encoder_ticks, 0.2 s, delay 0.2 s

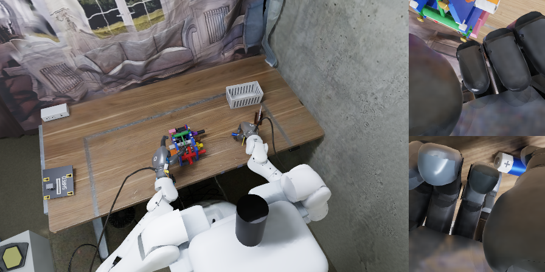R joints -68 -24 -14 -114 -55 -48 23, 514 -283 10, 25 23 -94, -63 78 3, 28, tips -50 -146 232, -47 -183 231, -8 -128 156, 13 -124 144, 20 -139 139. L joints 69 49 34 -138 2 38 32, 465 71 154, 40 -70 -59, 84 53 -6, 93, tips -70 123 226, -70 230 222, -16 144 139, 0 148 130, 17 150 127. Camera -195 170 1238, 52 -19 -83, -34 -94 0
1272,1776,1889,748,1420,1504,2311,28,-50,-146,232,-47,-183,231,-8,-128,156,13,-124,144,20,-139,139,2832,2605,2440,480,2069,2477,2409,93,-70,123,226,-70,230,222,-16,144,139,0,148,130,17,150,127

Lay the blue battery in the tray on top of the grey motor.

1274,1776,1888,750,1422,1507,2311,27,-49,-147,232,-46,-182,231,-8,-128,156,13,-124,144,20,-139,139,2832,2605,2440,480,2069,2477,2409,95,-70,123,226,-69,230,222,-16,144,139,0,148,130,17,150,127
